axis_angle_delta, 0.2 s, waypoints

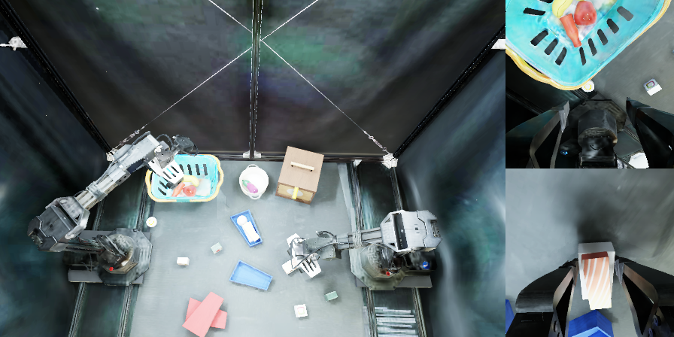R -8 -175 23, 0 0 -100, -86 -51 0, 36. L 207 284 254, -3 2 -100, -66 -75 1, 62. Camera -222 7 1252, 43 -1 -90, 1 -100 2

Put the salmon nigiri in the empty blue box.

right position: -0.1 0.2 2.8; rotation: -0.02 -0.08 1.00 1.4; gripper: 3.0
left position: 0.0 0.0 0.0; gripper: 6.2
